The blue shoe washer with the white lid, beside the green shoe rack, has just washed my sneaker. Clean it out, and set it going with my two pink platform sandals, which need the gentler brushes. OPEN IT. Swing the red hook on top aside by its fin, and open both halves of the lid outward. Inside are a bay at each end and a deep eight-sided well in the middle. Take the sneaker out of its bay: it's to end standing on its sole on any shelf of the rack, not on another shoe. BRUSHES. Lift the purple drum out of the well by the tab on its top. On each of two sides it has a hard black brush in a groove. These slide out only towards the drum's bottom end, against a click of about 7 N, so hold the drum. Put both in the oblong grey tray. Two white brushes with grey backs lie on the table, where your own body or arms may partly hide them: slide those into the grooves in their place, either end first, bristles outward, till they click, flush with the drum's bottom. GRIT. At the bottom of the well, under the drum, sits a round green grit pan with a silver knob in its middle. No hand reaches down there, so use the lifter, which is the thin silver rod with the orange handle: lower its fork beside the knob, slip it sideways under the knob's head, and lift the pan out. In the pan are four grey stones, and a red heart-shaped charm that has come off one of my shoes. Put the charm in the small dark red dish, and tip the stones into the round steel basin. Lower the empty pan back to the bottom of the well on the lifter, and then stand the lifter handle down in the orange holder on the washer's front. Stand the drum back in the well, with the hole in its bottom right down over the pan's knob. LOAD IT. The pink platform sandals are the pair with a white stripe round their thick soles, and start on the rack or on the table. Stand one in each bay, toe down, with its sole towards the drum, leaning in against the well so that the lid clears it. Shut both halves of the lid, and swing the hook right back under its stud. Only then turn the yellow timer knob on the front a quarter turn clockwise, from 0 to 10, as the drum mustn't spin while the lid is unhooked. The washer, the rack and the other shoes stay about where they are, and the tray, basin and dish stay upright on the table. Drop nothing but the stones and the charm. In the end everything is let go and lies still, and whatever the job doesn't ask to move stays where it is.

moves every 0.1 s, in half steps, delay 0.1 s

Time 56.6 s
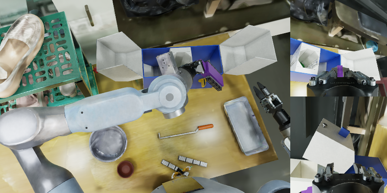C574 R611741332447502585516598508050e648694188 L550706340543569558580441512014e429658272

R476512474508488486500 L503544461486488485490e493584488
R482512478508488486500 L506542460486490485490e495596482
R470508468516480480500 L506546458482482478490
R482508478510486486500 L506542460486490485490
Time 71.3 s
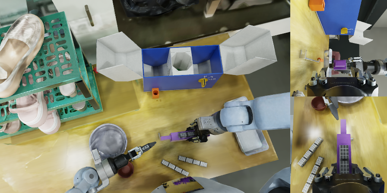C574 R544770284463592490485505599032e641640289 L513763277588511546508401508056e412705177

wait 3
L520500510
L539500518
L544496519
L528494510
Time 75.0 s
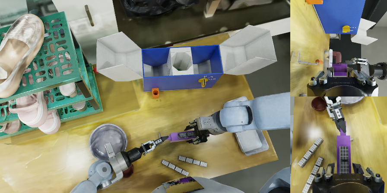C574 R544770284463592490485504599046e642640288 L526765283588512546510401509030e415711184

R504502499 L502494501
R514490502497500510500 L504494501
R520478502496500522500 L504494501
R529476509497504524500 L502494501
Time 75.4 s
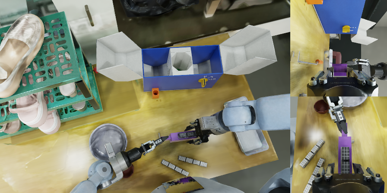C574 R545767283455589488483505598046e647640282 L526765283588512546510401509030e415711184

R528474510497504524500 L502494501
R526474512497504524500 L504494501
R527474514498504527500 L504494501
R518486510500504515500 L502494501
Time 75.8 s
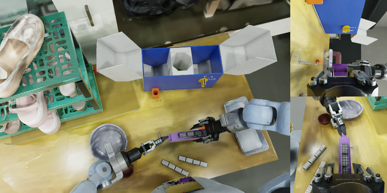C574 R549760284439578486483504599046e659644265 L526765283588512546510401509030e415711184

R510500509 L502494501
R503502503 L504494501
R504504501 L504494501
R504504501 L502494501
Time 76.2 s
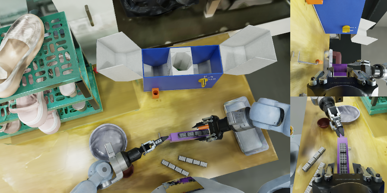C574 R550760285437577488485503599046e662648258 L526765283588512546510401509030e415711184

R504504499 L502494501
R502504499 L504494501
R502504501 L504494501
R502504499 L502494501
R502502499 L502494501
R502502499 L504494501
R502502499 L504494501
R502502499 L502494501
R504506499498498501460 L502494501
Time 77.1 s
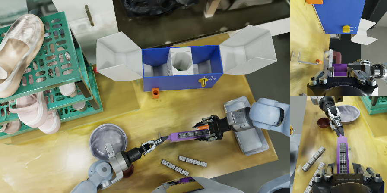C574 R550760285438577488485503599046e662647258 L526765283588512546510401509030e415711184

R504508499497498503460 L504494501
R506508500499500502466 L504494501
R504506499500500500486 L502494501
R515506500500500500486 L502494501
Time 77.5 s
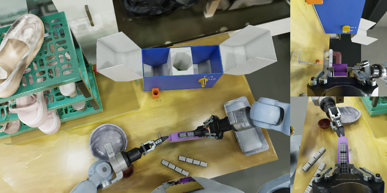C574 R550760285436576487484504599016e663649257 L526765283588512546510401509030e415711184

R526506504498500499486 L502494501
R552510509 L501494502
R569512514 L501494504
R550512513 L499496504
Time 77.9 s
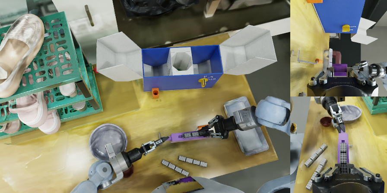C574 R559761285436575485482505598016e665656246 L526765282588512545509401509030e415711184

R552510513e506548431 L498494506
R567510514e503544428 L501492504
R555510512 L501494504
R557510513 L501494504
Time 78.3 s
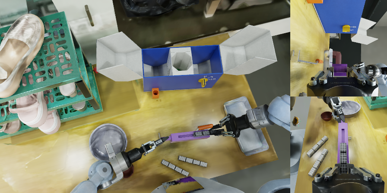C574 R569762287436576486483505598016e667666232 L526765283588512545509401509030e415711184

R569510512 L501494502
R555510510 L501494502
R555510510 L501494502
R568512510 L502494501
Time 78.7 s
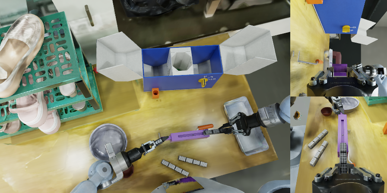C574 R580763288436575486483504598016e667668226 L526765283588512546509401508030e415711184

R557512511 L502496501
R554518514498512501490
R561524520494520505490
R552524515493518502490
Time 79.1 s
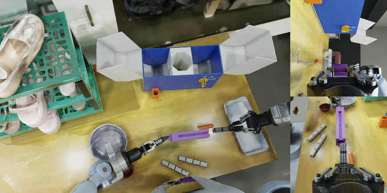C574 R591766292434574489490506599016e666670222 L526765283588512546509401508030e415711184

R551524517491522503490
R555526525489530509490
R545524517493520504490
R534516512495522503490
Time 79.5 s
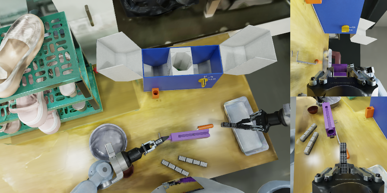C574 R600771295430571495505512599016e666672219 L526764283588512546509401508030e415711184

R530510517494530505490
R532514512491538502490
R526508510492538500490
R514502502494536498490
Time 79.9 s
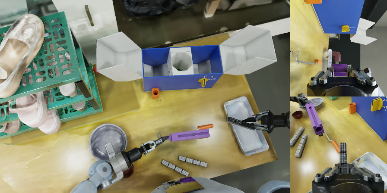C574 R606772298429570509529517594016e664674211 L526764283588512546509401508030e415711184

R506500500497536495490
R501500496497536495490
R501500496498534493490
R499500496498534491490
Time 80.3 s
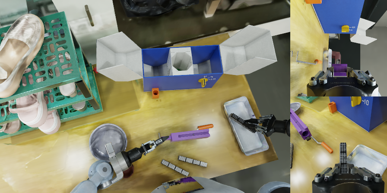C574 R608773299438574526554517582016e659676198 L526764283588512546509401508030e415711184

R497500495500534492490
R498502493501534490490
R500504494499534489490
R500504494501532490490
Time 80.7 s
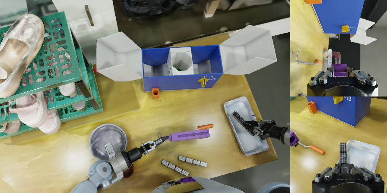C574 R610774299453578541575512565016e652679184 L526764283588512546509401508030e415711184

R498506493501532488490
R498508493500534487490
R494504498501534490490
R494516498503528490490e477512479
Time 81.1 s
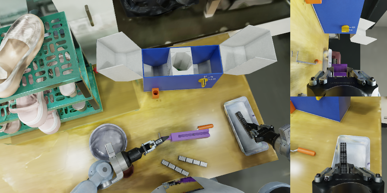C574 R611776298473582551590504543016e644683175 L526764283588512546509401508030e415711184

R494530498502524492490e491508495
R496542493499512496490
R495540496
R502536499
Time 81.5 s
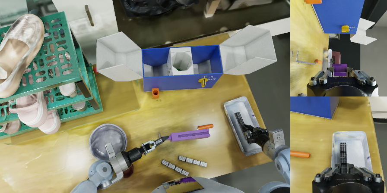C574 R610783298481582554594500534016e642685174 L526764283588512546509401508030e415711184

R502530499e526490524
R504526501e531484528
R504524495
R504520493
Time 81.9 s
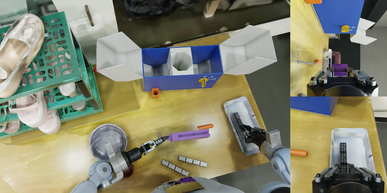C574 R610788298481582554594500534016e645685178 L526764283588512546509401508030e415711184

R502514499
R504514501e521488521
R504514501e524486524
R504516495
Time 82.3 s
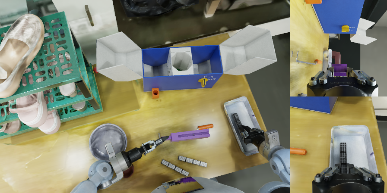C574 R610790299481582555594500534016e647685179 L526764283588512546509401508030e415711184

R502512492
R502506499
hold
hold
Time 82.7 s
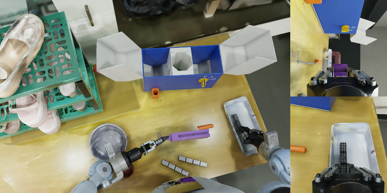C574 R611791298481582554594500533016e648684180 L526764283588512546509401508030e415711184

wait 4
R502500499500500500523
R502500499500500500523
R501500498500500500520
R501500498500500500506
hold
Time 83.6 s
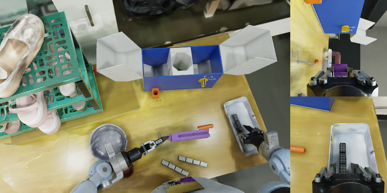C574 R611791298481582554594500533038e648683180 L526764283588512546509401508030e415711184

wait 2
R501452498
R501402498
R480406496502484501500
R468436488504470501500e538418520
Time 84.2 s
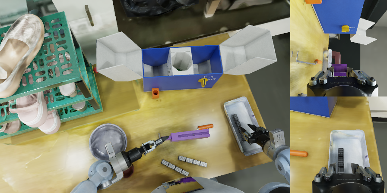C574 R610778297479582553593500537038e650676179 L526764283588512546509401508030e415711184

R455468476503466503500e537426530
R442486462499466502500
R451494467499474502500
R447496468499478502500
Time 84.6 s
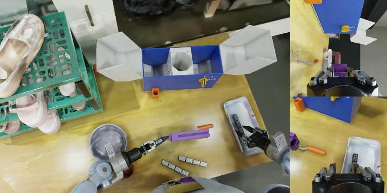C574 R600774292466580549582501557038e655665183 L526764283588512546509401508030e415711184

R442502462499476502500
R431502457499472504500
R435506458499474502500
R433508457499474502500
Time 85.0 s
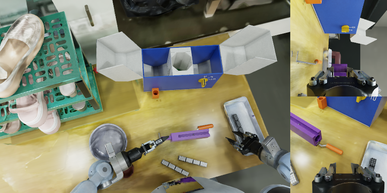C574 R588774284457580542570501571038e658662187 L526764283588512546509401508030e415711184

R434510455499474504500
R457506470499484502500
R457508470499484502500
R444510465501478502500
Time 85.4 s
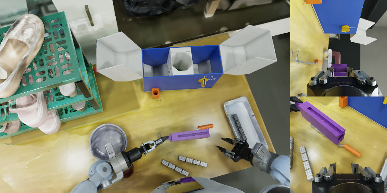C574 R578777277451580535559502580038e660662193 L526764283588512546509401508030e415711184

R437512458501474502500
R459508475501484502500
R459508475502482501500e506518521
R451514467502476499500e507524531
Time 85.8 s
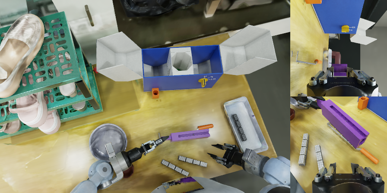C574 R569779270446579528546501589038e663664199 L526764283588512546509401508030e415711184

R450514464500476500500
R468508480500486500500
R475508484500488500500
R474510482500486500500
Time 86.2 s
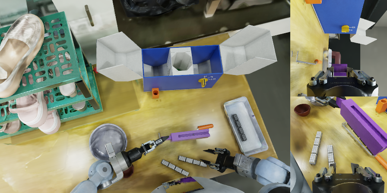C574 R561781264442579521535501594038e664667205 L526764283588512546509401508030e415711184

R476510482500488500500
R481508486502490501500
R486506490500492500500
R488506492500494500500
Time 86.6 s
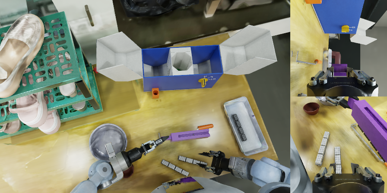C574 R557783261441579516527501596038e664670208 L526764283588512546509401508030e415711184

R492504493501494498500
R492504493
R489504495500496500500
R487502494502494501500
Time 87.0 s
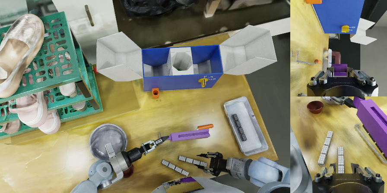C574 R555784259441579514524500597038e664671210 L526764283588512546509401508030e415711184

R493502496
hold
hold
hold
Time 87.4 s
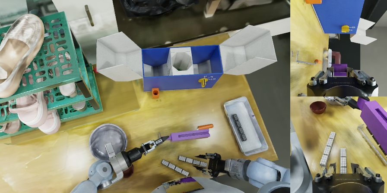C574 R554784259440579514522500597038e664673210 L526764283588512546509401508030e415711184

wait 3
R500514500
R500526500
R500526500
R500522500
R500518500
